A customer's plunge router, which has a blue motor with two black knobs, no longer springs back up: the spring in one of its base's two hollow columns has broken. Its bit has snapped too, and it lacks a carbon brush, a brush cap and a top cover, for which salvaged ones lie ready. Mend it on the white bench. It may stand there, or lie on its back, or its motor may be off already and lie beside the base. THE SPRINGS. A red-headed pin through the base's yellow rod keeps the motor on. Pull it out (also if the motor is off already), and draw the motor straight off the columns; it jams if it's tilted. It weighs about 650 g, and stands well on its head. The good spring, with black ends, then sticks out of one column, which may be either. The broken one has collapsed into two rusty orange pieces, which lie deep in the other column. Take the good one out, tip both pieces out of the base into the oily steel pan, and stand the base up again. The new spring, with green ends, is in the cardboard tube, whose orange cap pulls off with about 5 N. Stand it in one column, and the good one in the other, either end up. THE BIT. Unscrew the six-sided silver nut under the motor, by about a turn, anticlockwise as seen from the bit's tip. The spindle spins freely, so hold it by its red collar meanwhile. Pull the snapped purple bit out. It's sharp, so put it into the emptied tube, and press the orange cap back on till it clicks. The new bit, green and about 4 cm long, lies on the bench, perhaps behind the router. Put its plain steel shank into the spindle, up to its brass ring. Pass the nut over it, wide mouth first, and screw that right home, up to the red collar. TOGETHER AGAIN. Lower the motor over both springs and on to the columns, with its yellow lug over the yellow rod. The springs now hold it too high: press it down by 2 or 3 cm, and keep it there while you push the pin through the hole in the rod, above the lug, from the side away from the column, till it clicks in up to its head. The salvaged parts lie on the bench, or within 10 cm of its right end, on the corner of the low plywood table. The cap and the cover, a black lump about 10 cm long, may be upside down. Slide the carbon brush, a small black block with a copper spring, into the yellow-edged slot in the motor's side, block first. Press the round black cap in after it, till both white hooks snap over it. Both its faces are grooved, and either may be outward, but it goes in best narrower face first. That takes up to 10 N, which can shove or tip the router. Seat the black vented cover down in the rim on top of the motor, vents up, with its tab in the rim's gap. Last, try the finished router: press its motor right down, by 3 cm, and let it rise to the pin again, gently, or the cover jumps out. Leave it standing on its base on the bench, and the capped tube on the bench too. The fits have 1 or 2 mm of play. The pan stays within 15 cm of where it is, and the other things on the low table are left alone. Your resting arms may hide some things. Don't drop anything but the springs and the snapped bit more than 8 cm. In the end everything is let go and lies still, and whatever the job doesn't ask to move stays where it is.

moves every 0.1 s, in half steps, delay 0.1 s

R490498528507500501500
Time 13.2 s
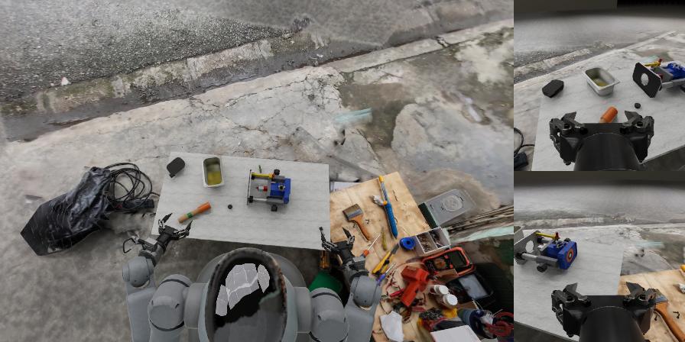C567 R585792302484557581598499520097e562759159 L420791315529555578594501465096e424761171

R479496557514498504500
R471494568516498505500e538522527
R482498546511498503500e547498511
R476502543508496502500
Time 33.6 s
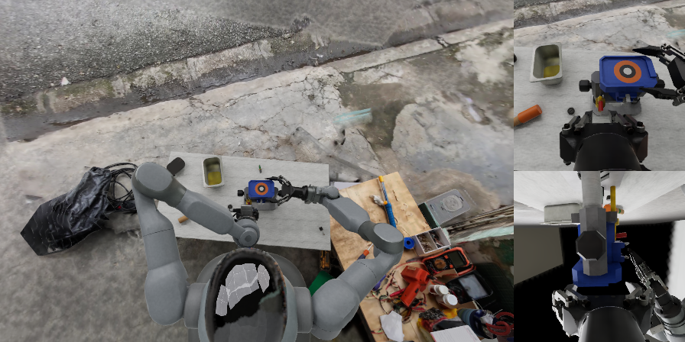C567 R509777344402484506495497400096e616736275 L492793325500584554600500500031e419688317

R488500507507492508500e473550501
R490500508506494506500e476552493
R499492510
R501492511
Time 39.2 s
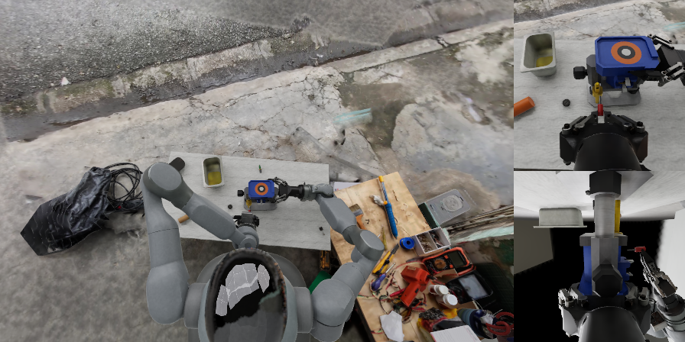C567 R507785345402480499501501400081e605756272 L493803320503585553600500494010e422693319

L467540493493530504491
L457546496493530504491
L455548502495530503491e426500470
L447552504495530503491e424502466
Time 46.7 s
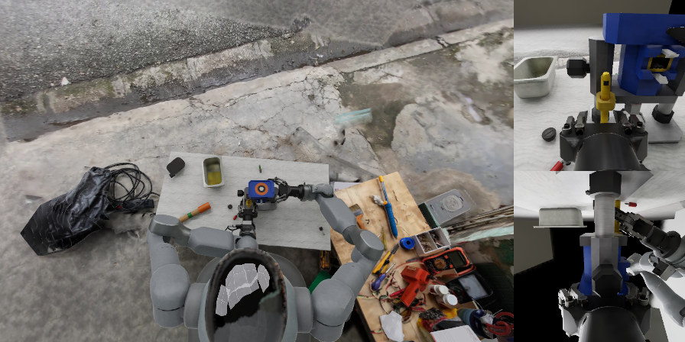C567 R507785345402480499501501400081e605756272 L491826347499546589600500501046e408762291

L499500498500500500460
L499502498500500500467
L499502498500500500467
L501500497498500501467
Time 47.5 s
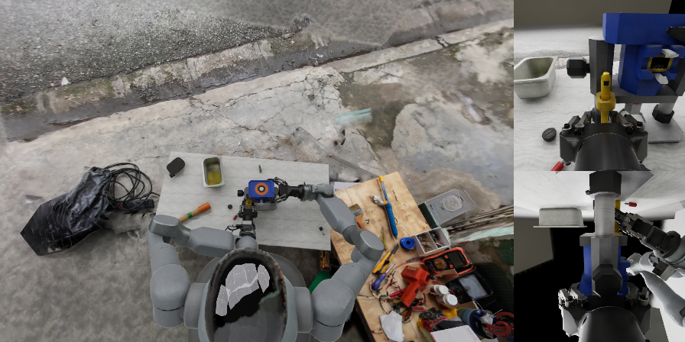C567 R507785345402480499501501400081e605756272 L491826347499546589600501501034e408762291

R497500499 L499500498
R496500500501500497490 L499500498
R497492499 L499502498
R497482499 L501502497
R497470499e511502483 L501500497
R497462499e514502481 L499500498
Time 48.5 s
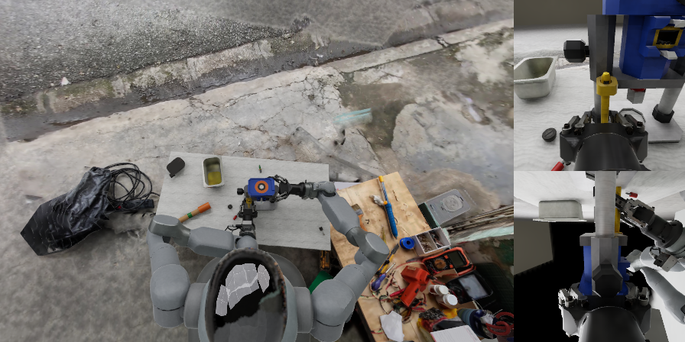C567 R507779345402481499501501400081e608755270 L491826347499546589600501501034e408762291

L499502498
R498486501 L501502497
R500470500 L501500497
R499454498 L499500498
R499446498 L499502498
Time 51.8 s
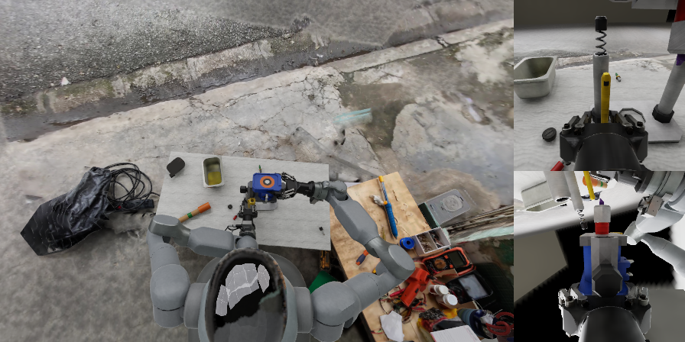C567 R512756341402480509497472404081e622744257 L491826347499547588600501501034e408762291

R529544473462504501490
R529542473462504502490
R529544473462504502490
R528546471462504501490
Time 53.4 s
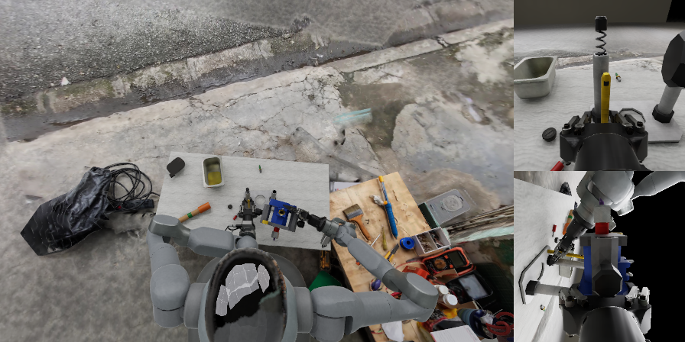C567 R531787327410493544499402482081e632735233 L491826347499547588600501501034e408762291

R508526477465506515490
R509524479467508514490
R508524477464508513490
R507522476465506515490
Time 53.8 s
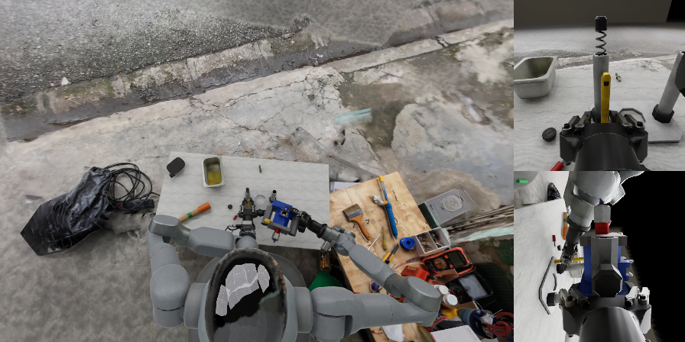C567 R534793325414497551508401508081e633733230 L491826347499547588600501501034e408762291

R508522477467506514490
R508524477467508514490
R508522477467508514490
R507524476466508517490
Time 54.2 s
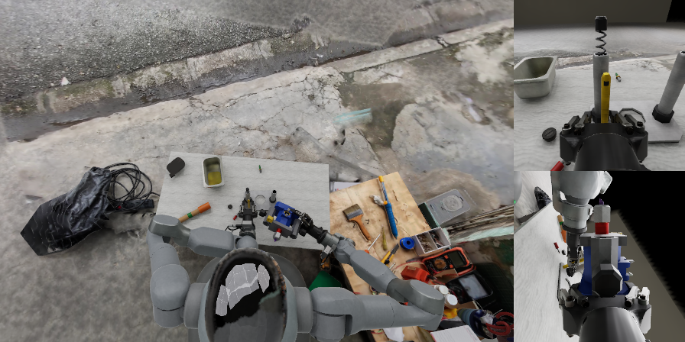C567 R537798322418502558520407532081e634730228 L491826347499547588600501501034e408762291

R508522477468510520490
R507524476470510521490
R505522477471510523490
R505522477471510523490
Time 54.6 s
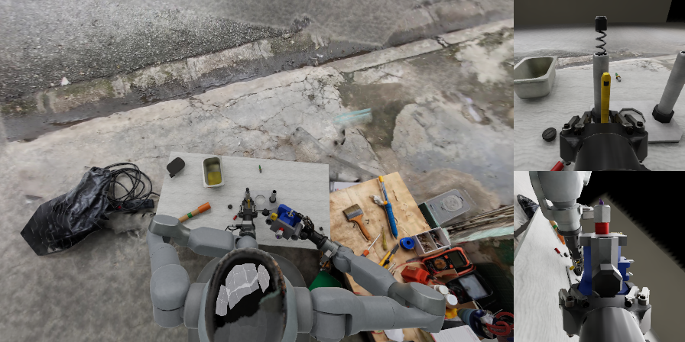C567 R539804319423505564535420549081e634729227 L491826347499547588600501501034e408762291

R504522477472510524490
R504522477472512524490e497512486
R504524477474512523490e496512484
R506520481474512523490
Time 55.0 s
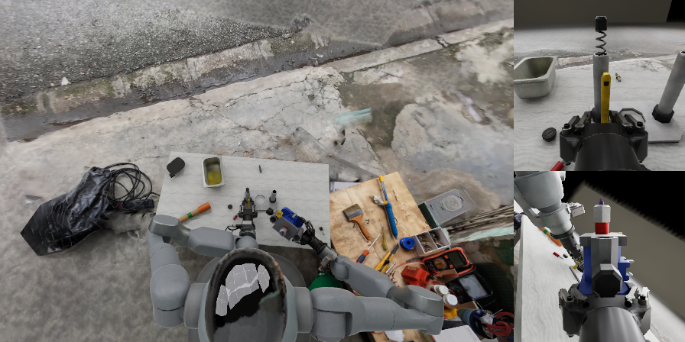C567 R542810315429508570552439560081e634731225 L491826347499547588600501501034e408762291

R505518484475512525490
R504520477474512523490
R501522477472510524490
R502520478473510526490
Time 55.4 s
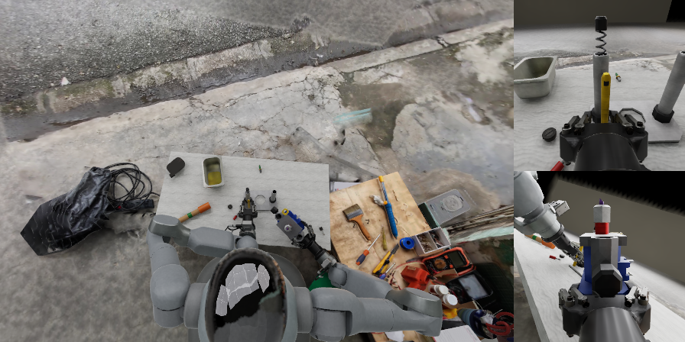C567 R544815313436511576568462563081e633732224 L491826347499547588600501501034e408762291

R505520479475512525490
R503520476474512523490
R501518477474510523490
R500516479476510522490e499502485
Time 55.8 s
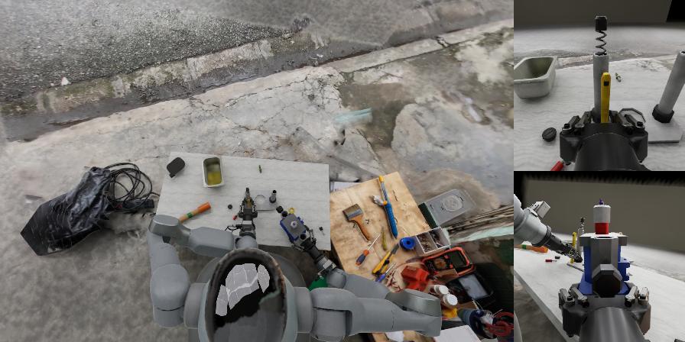C567 R547821310442516580579487560081e633733223 L491826347499547588600501501034e408762291

R501508486487506514490e498502483
R497504495498500505490
R494504501
R495510498
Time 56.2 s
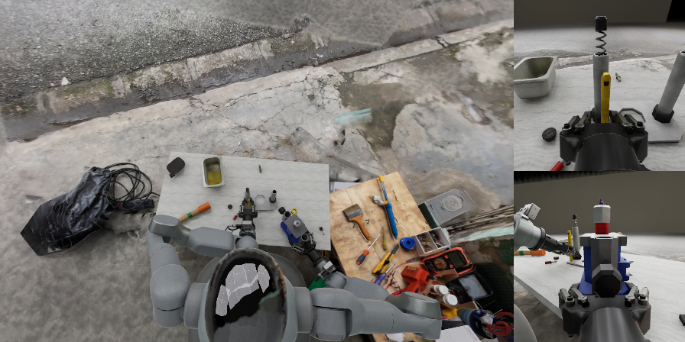C567 R547824308444519580582499558081e633733221 L491826347499547588600501501034e408762291

R495502498
R495502496e494512485
R495504496e493514483
R497506499
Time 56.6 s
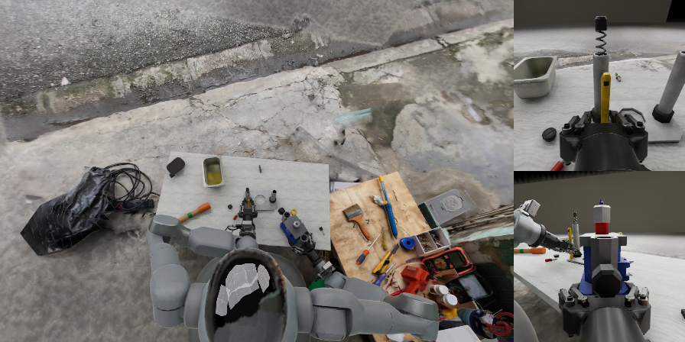C567 R547827307443520580582499558081e632736220 L491826347499547588600501501034e408762291

R496504502
R496504497
R497504495
R497502495e497504490
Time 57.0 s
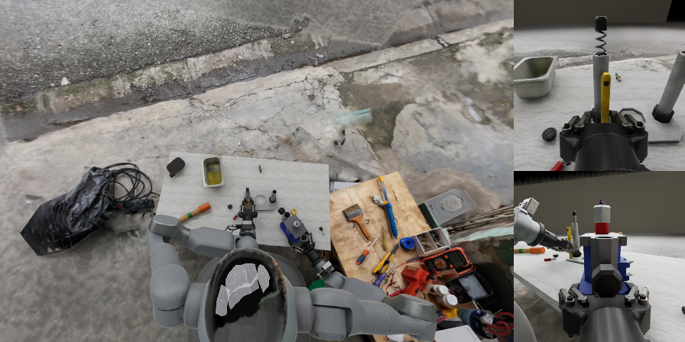C567 R547827308443518580582499558081e631737219 L491826347499547588600501501034e408762291

R497502495500498500517
R498502496500498500517
R497502495500498500515
R498504492500500500506
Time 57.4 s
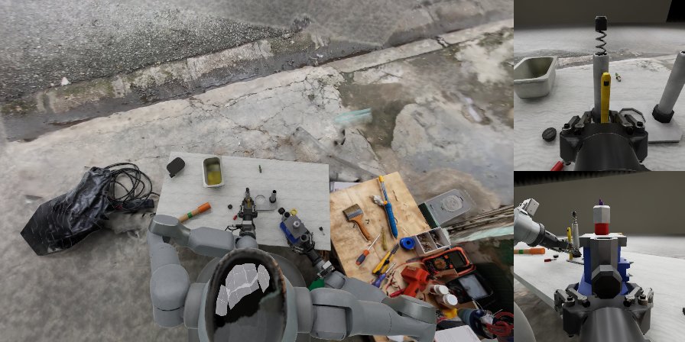C567 R547827308443518580582500558094e631738218 L491826347499547588600501501034e408762291

R499504494
R498504492
R498504492
R498504492
R498504492
R498504492
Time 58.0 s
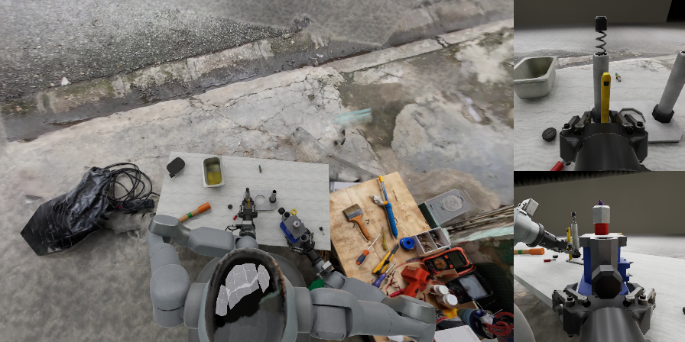C567 R547827308444518581582500557096e630738218 L491826347499547588600501501034e408762291

R502504495
R503504496
R501502497
R500502496
R500502496
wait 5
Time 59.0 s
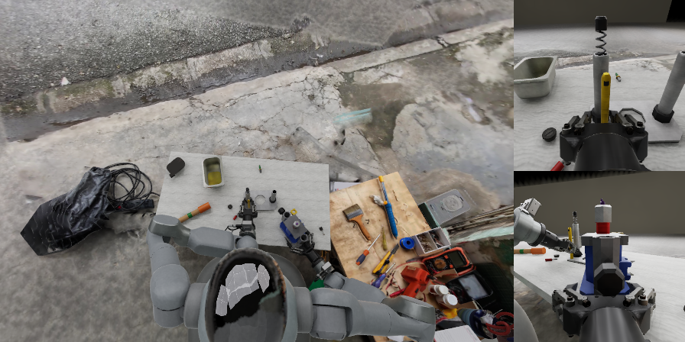C567 R546827307443518580582500558096e630738217 L491826347499547588600501501034e408762291

hold
R515496485
R527492469501500497500
R534488463
R536482469e481488403
R540476469e469490385
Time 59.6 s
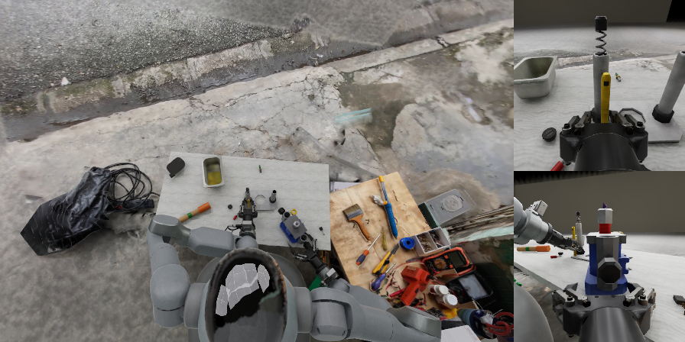C567 R551827299442519579581500559096e630735207 L491826347499547588600501501034e408762291

R546472468
R552454467503504496500
R552438462502502495500e477434417
R534410488499498487500e496402452
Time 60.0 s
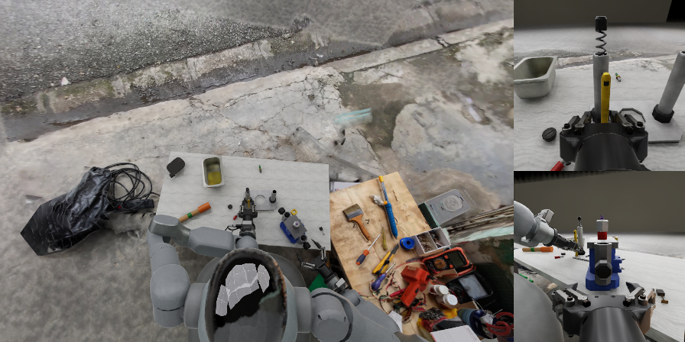C567 R558821289443520579581499559096e626727189 L491826347499547588600501501034e408762291

R528390519497498481500
R488378545496488477491
R466388555494484472491e474428453
R450398564495482471488e466472446
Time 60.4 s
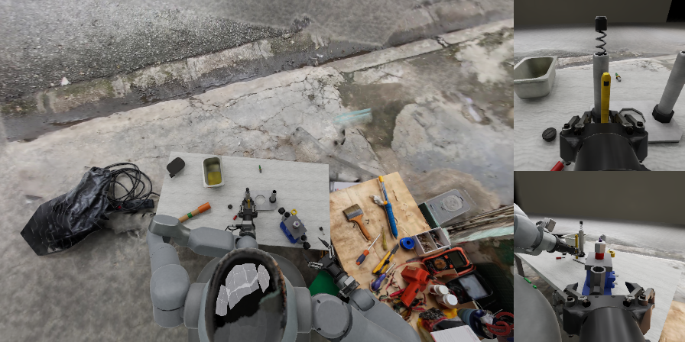C567 R561804290443535574577491563092e626706184 L491826347499547588600501501034e408762291

R448412567495484471493
R442434557494484476490
R440446549496484480493
R448460542495484482495e528526546
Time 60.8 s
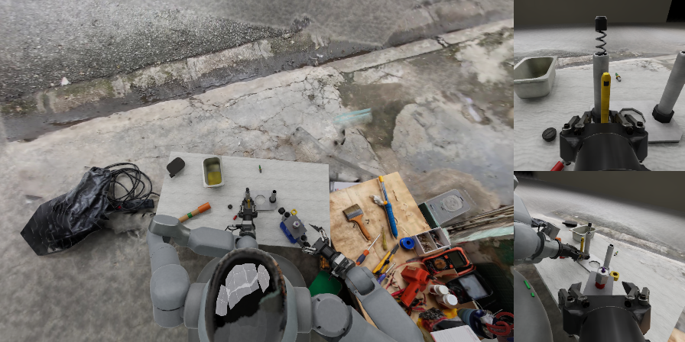C567 R551791301444551565567482572081e624703182 L491826347499547588600501501034e408762291

R446460543495484482493e534528566
R447460545494484481494
R445460541496484480500
R446460543496484480493
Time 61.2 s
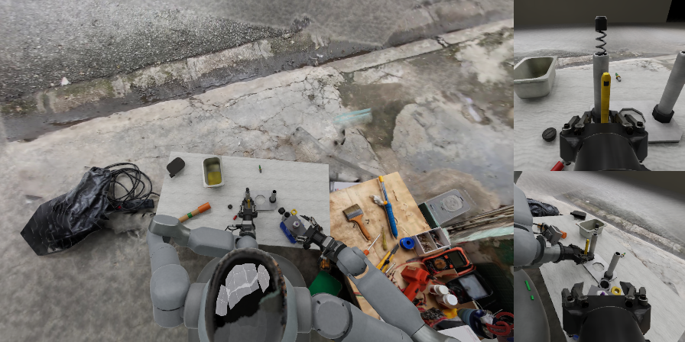C567 R542784309447563556558479579073e631707196 L491826347499547588600501501034e408762291

R443462542494484481494
R448464542496484480500
R448464542496482480493
R445464546493482479494
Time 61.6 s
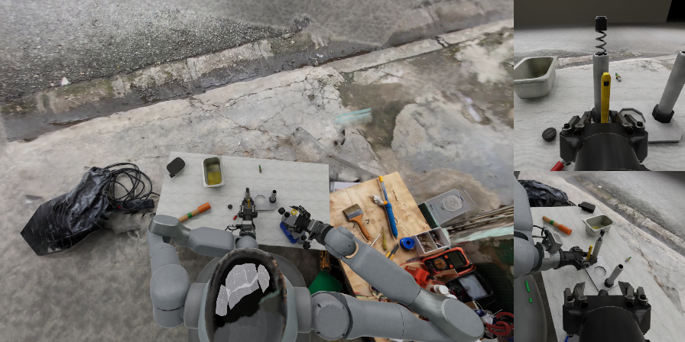C567 R533778316451574547547477585067e636704223 L491826347499547588600501501034e408762291

R452466545494486481500
R454480541492484477493
R453490539488482474494
R460488540493484479500e420384608
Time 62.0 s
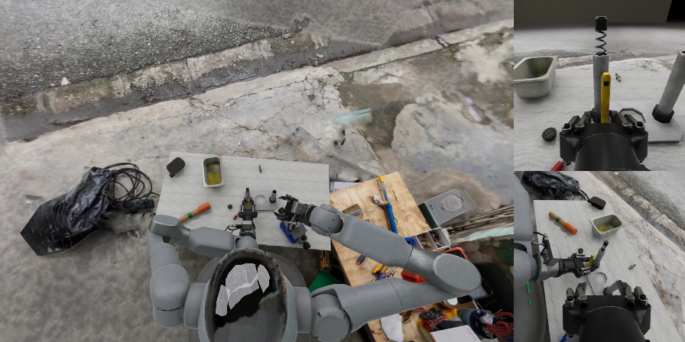C567 R522772325457582537535477591059e630685253 L491826347499547588600501501034e408762291

R458492539493484479493e407394597
R451500540488480477494
R461496537492484481495
R460502540491486484493e398434563
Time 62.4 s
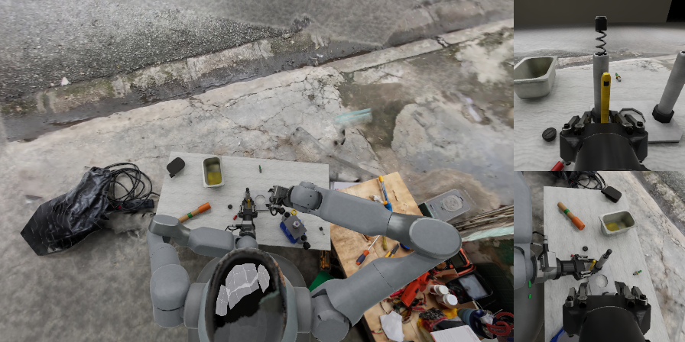C567 R513771332465590526520480596052e611666273 L491826347499547588600501501034e408762291

R449512535485480481494e369430569
R467508536493486483500
R466510534493486488493
R463518525486484487494e392468541
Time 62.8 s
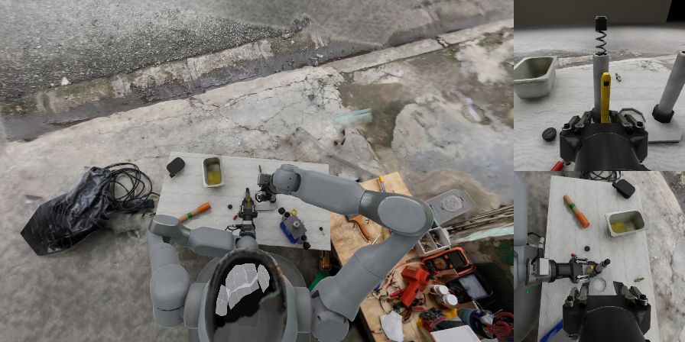C567 R505773337473595515507487599045e592656284 L491826347499547588600501501034e408762291

R462516530491486487500e381464536
R483508523497492490500
R485506518496494493494
R484506516493492492494e444494515
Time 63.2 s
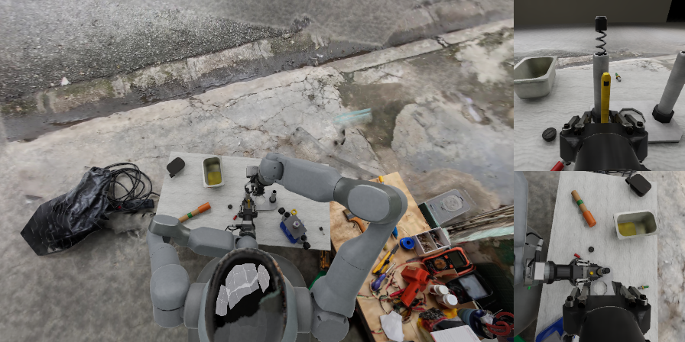C567 R499776341479597506497493600040e575652291 L491826347499547588600501501034e408762291

R479508516494492494495e442496516
R485506515497494495500
R488504511497496495500
R490504510497496495500
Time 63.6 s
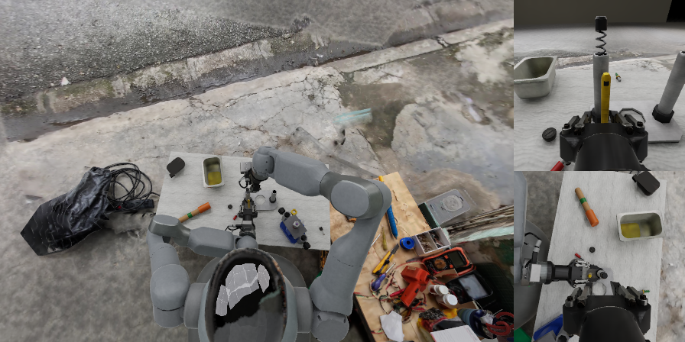C567 R496777343482598501492497600035e566652293 L491826347499547588600501501034e408762291

R491504509
R490504508496498497500
R489504506496496497500
R493502508
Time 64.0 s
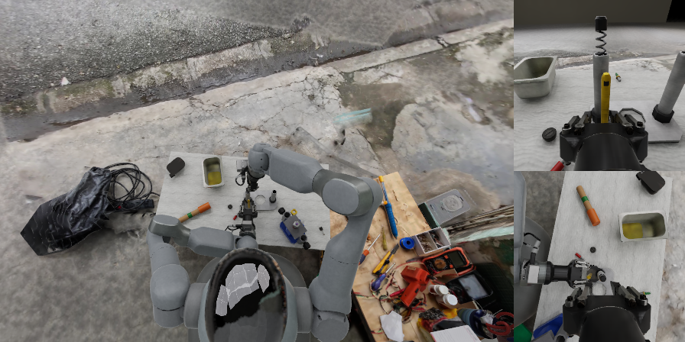C567 R494778345485599499490500599035e562653295 L491826347499547588600501501034e408762291

R497500504
Re506508503
Re506506503
R497496499
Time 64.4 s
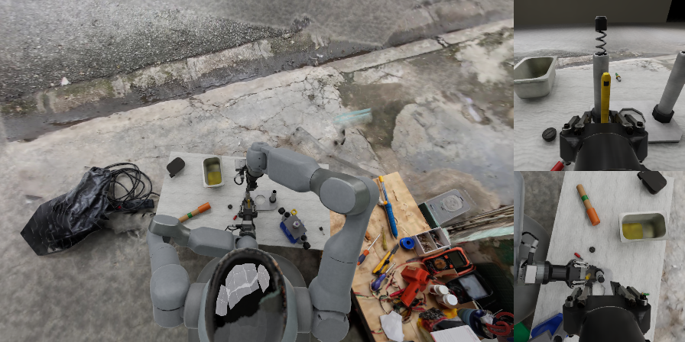C567 R493779345486599498488500599035e561654296 L491826347499547588600501501034e408762291

R498496501
R500496500
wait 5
R498512501
R496526502
R496532500499500498500
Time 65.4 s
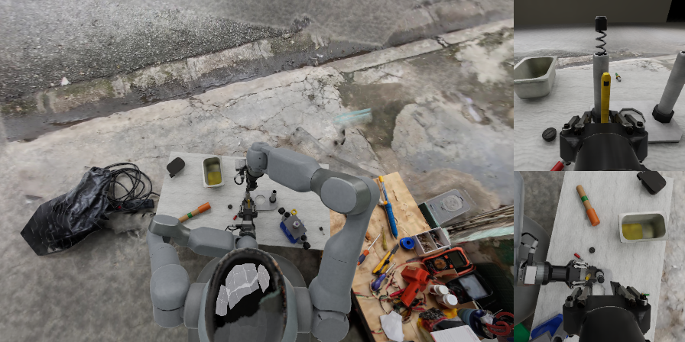C567 R493780345485599498489500599035e561655297 L491826347499547588600501501034e408762291

R497524499
R498518501
R501518502e508518510
R501518502e508518511
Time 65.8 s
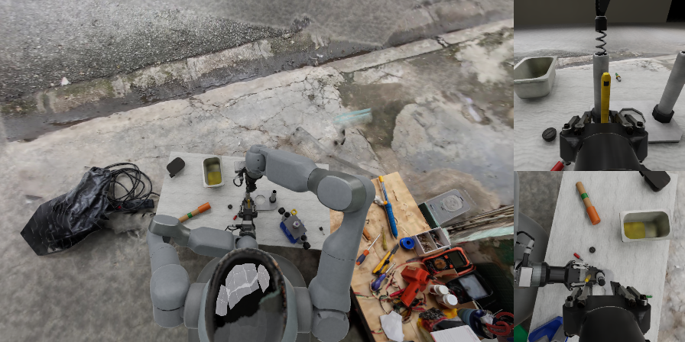C567 R493784345486599498489500599035e560657299 L491826347499547588600501501034e408762291

R498514501
R497512504
R499514503
R501510502
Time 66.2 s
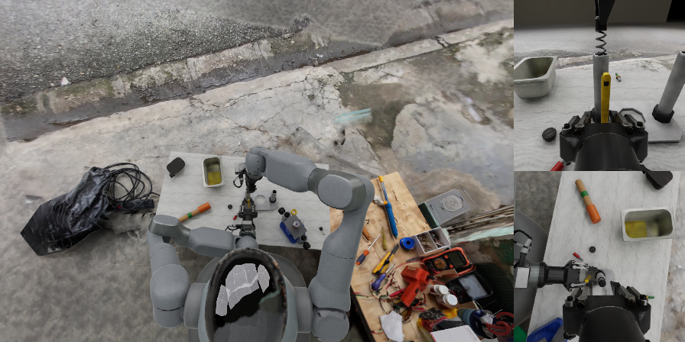C567 R493787345486599498489501599035e561659300 L491826347499547588600501501034e408762291

R501506502
hold
R501504502502500499466
R501502502502500499466
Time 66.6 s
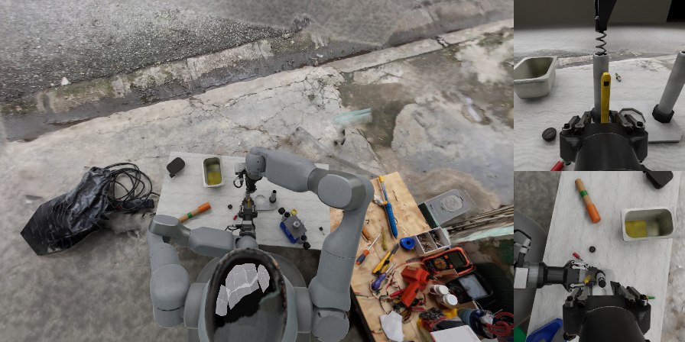C567 R493787345486599498489500599029e561660300 L491826347499547588600501501034e408762291

R500502500500500500477
R500502500500500500487
R500502500500500500487
R500502500500500500487
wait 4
R500462500
R500422500
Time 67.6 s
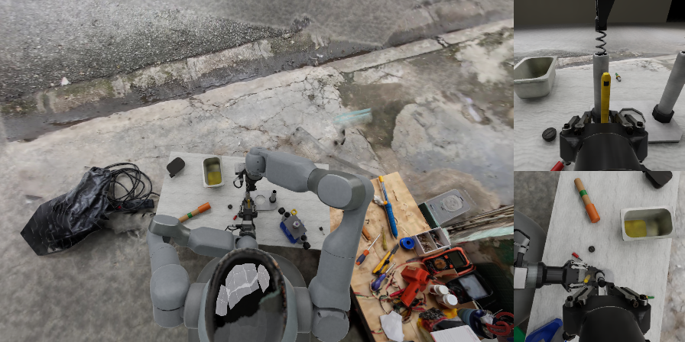C567 R493787345486599498489500599014e561659300 L491826347499547588600501501034e408762291

R497396504
R497398504
R497400504
R498400505
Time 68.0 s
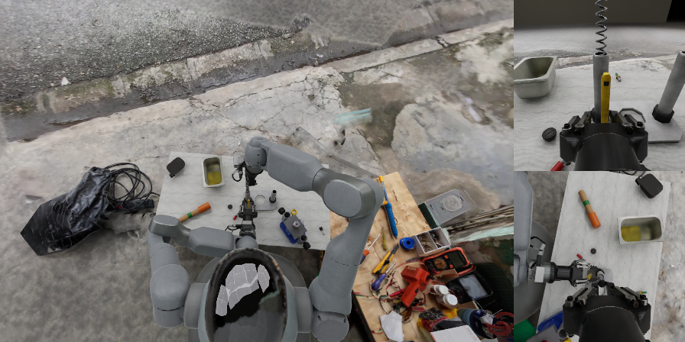C567 R493768345486599498489501599014e562650293 L491826347499547588600501501034e408762291

R528430510
R555460518
R570480516
R572484515
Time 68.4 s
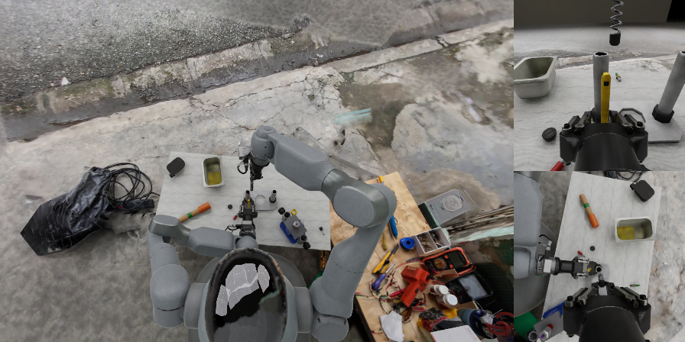C567 R499756347486599498488500599014e566645287 L491826347499547588600501501034e408762291

R572490515
R575492516
R553494510
R552492512
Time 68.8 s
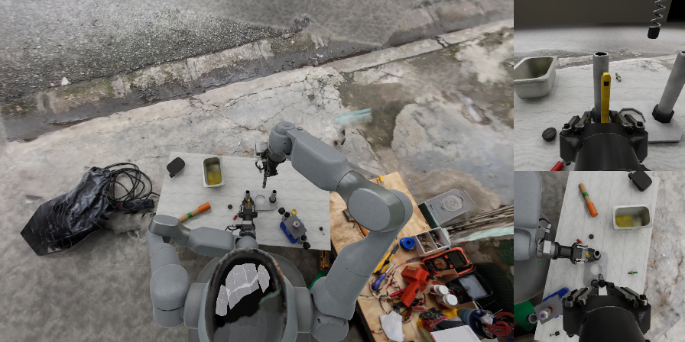C567 R513755350486599498489500599014e574644284 L491826347499547588600501501034e408762291

R562492514
R576492518e546510488
R552492512e536510491
R550492512
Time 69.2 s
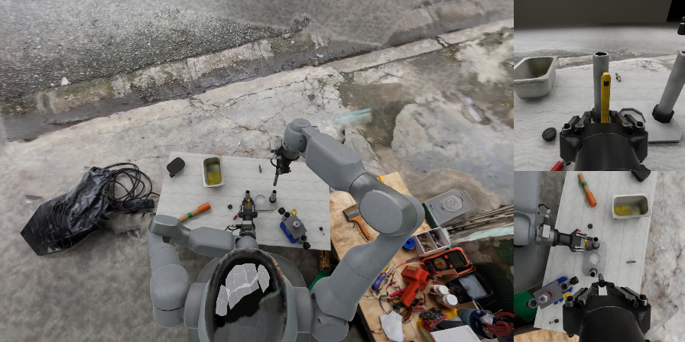C567 R525754352487599499489500599014e580645282 L491826347499547588600501501034e408762291

R561494512
R573494517
R553492514
R545492512
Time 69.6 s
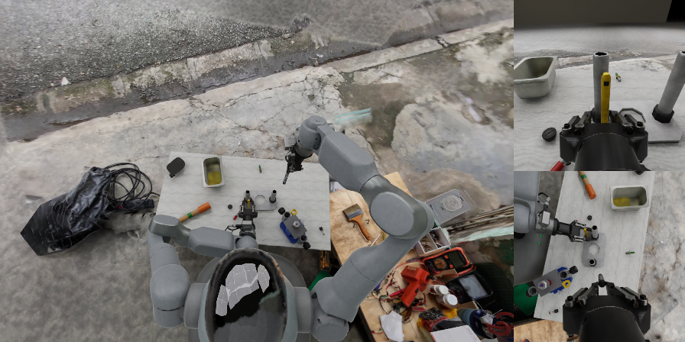C567 R536753354486599498489500599014e586647280 L491826347499547588600501501034e408762291

R540492510
R540492510
R532492508
R526494506
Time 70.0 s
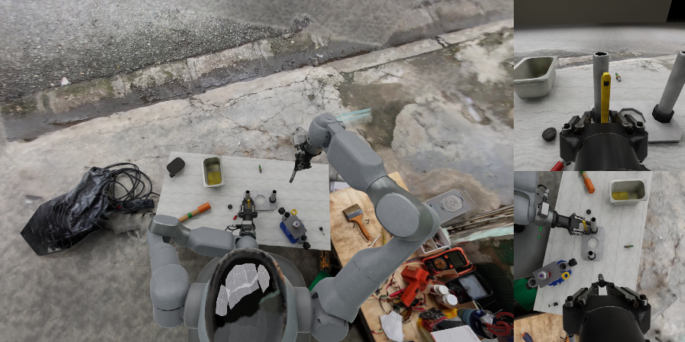C567 R544753356486599498489500599014e589648279 L491826347499547588600501501034e408762291

R521494505
R516494505
R516494505
R516496505
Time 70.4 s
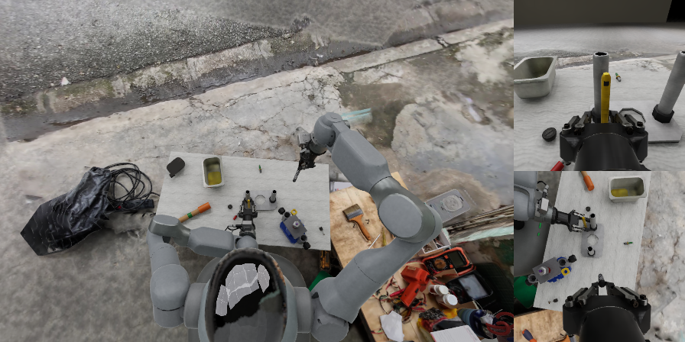C567 R547752357486599498489500599014e590648278 L491826347499547588600501501034e408762291

R516496505
R514496504e492492498
R510496501e492492498
R506496503
